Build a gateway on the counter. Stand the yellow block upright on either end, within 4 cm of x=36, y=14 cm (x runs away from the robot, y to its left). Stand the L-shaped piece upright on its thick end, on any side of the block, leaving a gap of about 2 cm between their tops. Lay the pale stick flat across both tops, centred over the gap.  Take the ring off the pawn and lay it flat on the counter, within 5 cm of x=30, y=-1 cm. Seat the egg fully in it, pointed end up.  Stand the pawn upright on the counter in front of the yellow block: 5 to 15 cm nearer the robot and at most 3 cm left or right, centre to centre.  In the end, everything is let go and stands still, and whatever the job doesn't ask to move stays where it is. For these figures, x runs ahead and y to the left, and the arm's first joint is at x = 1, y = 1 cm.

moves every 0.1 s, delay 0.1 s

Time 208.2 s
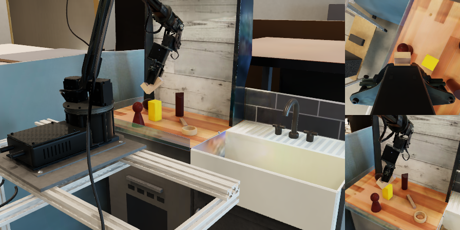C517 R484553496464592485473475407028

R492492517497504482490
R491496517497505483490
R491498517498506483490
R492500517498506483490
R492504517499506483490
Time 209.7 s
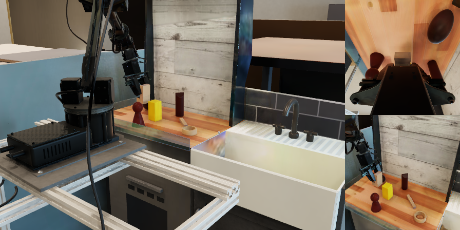C517 R477568513530592474433501426028

R500508504
R501504504500500498490
R501504503
R501505502
R501506502499501498490
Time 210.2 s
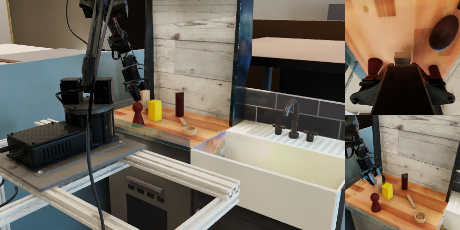C517 R477573514531591473433501426028

R501506502
R501503502
R501499502
R501498502
R502497502
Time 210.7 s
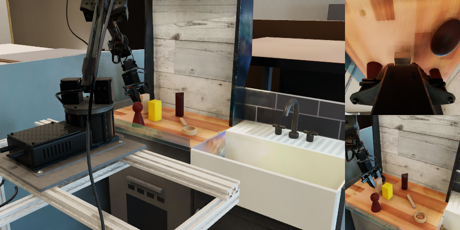C517 R477575514532591472433501426028

R502497501
R501497501
hold
hold
hold
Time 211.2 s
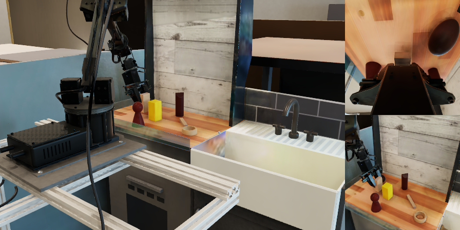C517 R477574515532591473433502426028

hold
R498506500499499502490
R496511500498498503490
R501512498497500502490
R506511497498501502490
R505508498
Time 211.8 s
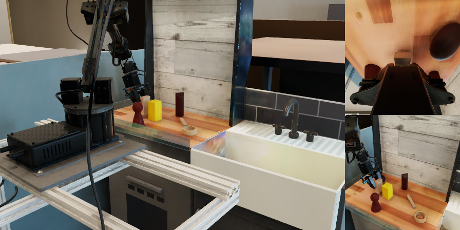C517 R477577515532590471433500426028

R503506499499501501490
R502505499499500501520
R502503499499501501520
R502501499499501501513
R502502499
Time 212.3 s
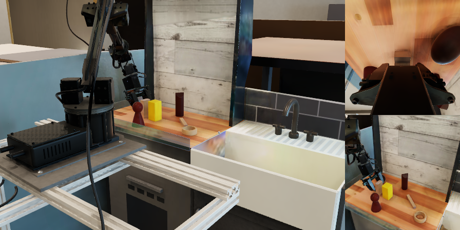C517 R477578515532590471433500425046

R502502499
R501501499
hold
R496489502500499501500
R491478504
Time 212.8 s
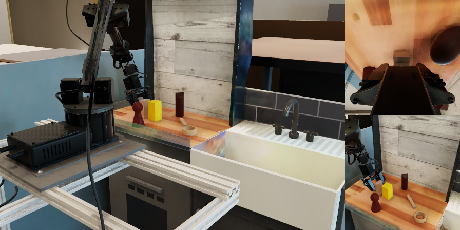C517 R477578515531590469433498426046

R499469496501504500484
R508465489502508500484
R518469482503511500491
R525480476503514501500
R525487478502513501500
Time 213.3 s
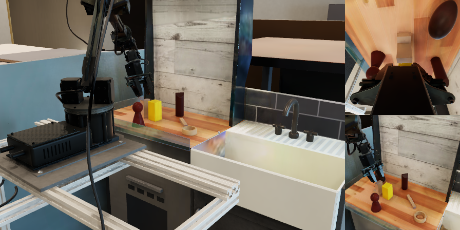C517 R483566508525591467423498436031

R527490481503514501500
R528493479504516501500
R521495483502511500500
R523498485503513500500
R526501484504516501500
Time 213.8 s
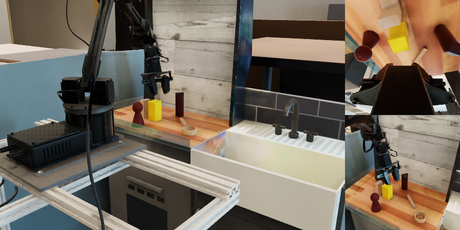C517 R493564501518593467412499452031

R529508485503518501500
R530511488503518501500
R521511492502512501500
R515512495501509500500
R511514498500508500500
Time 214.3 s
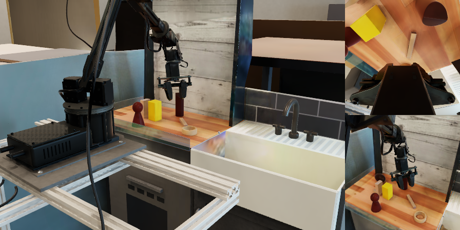C517 R504569496508594467403499475031

R509514499501507501500
R509511499501505500500
R507507499501504500500
R504506500
R503507501500502500500
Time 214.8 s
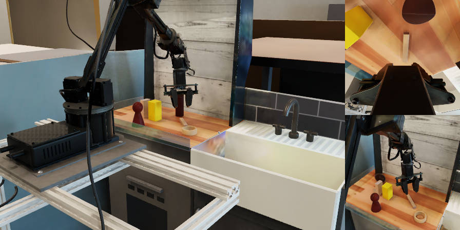C517 R507573495505594468402499481031

R502508501500503500500
R502508501
R502508500500502500500
R501505501
R501503500
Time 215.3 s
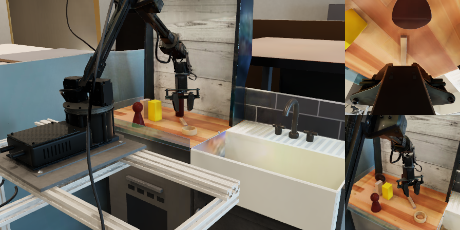C517 R508576495504594467401498483031

hold
hold
hold
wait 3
R498510498498499500500
R495520496497498499500
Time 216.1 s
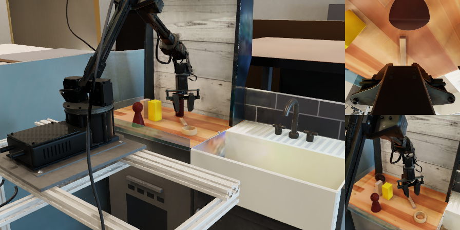C517 R508578495504594467401499484031

R496520495497498499500
R497515496
R499510497
R499507497
R499504496498499499475
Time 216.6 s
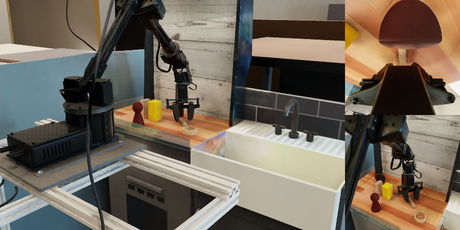C517 R508583495504595468401499485031

R498502497498499499475
R498502497498499500489
R498502498
R498501498
R498501498
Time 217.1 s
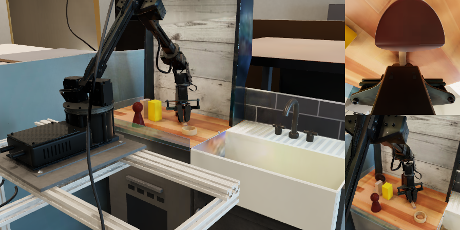C517 R508583495504594467401499485010

R497490498
R496479499499499501500
R494466502502495499500
R494456505505492497500
R487457511505487497500
R480465514504483498500
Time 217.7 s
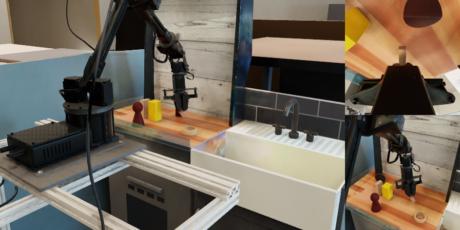C517 R506571496509595470403502477010

R474475514502481500500
R473480514500481500500
R474483515500481499500
R475484518501481499500
R484488513502488499500
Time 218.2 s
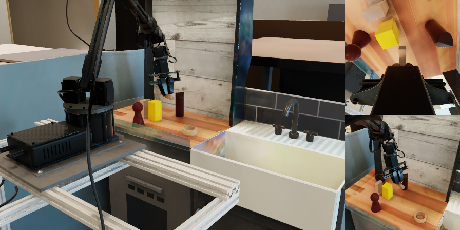C517 R493564502518595475416502445010

R484494510500489500500
R484496510498488500500
R484497510499489500500
R485498509499490500500
R488499507499491499500
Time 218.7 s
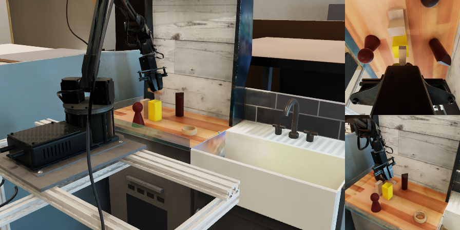C517 R487562506523595478427502432010

R491499507499493499500
R491500506499494500500
R495499503499496500500
R496501502498497500500
R497503503498497500500
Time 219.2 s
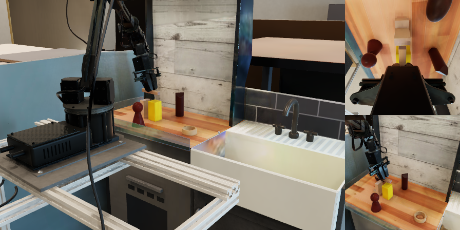C517 R484563508524594478431500427010

R496504503498496500500
R497503502498496500500
R498500501
R499498501
R499497502
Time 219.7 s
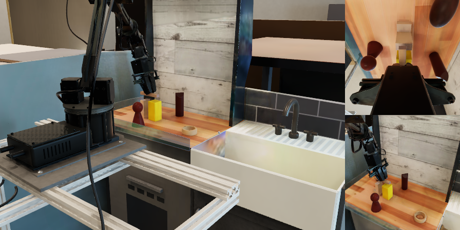C517 R483565509525594477434499425010

R499498501
R499498501
R500498501
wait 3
R500506500
R500513499
R500514499
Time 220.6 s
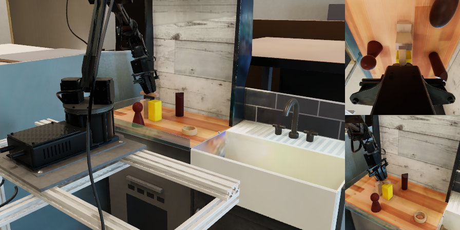C517 R484566509525594476435498424010

R499511500
R499506500501500500520
R500504500501500500520
R500503500501500500513
R500502499
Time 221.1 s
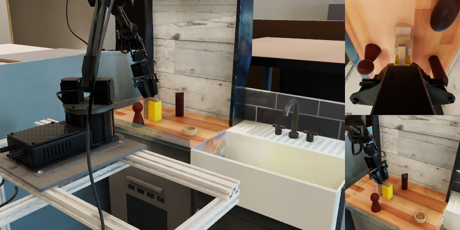C517 R483568509525594477435499424029

R500502499
R500502499
hold
R498489502501501501500
R495476505502501502500
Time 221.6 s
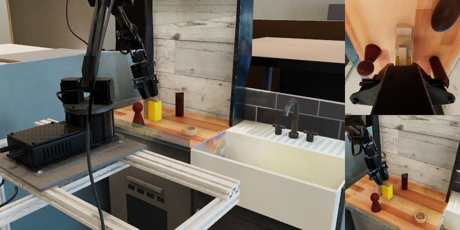C517 R483568509525594476435498424029

R494467508506501501500
R493460511510501499500
R493464516515501498525
R494472519518500497525
R494488526519500497513
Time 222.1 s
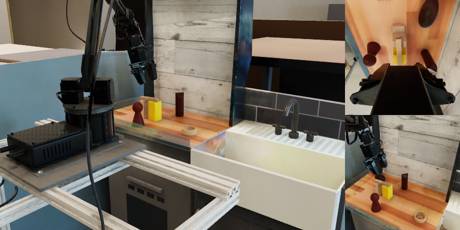C517 R481555514527596492434513426052

R494500532518502498500
R494516527512502500500
R495527523507501501500
R497532518504501500500
R499520510
